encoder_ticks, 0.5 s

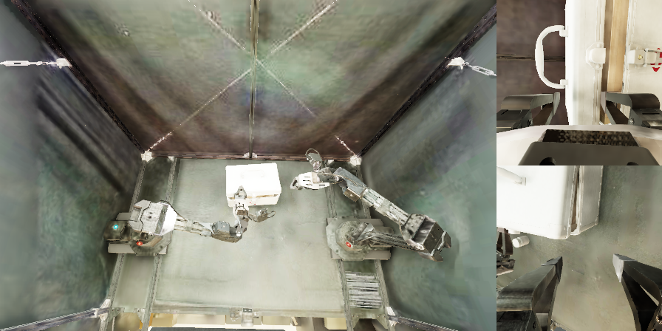R joints -44 -26 33 16 57 33, 178 -204 229, 14 47 -87, 16 -88 -44, 55. L joints -5 21 10 71 78 -35, 163 38 181, 92 -9 -37, -38 -5 -92, 53. Camera -175 8 1137, 44 0 -90, 2 -100 1
1546,1750,2424,2231,2697,2425,55,1986,2287,2166,2851,2938,1650,53

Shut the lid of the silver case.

1546,1750,2424,2231,2697,2424,55,1964,2333,2180,2895,2974,1599,52
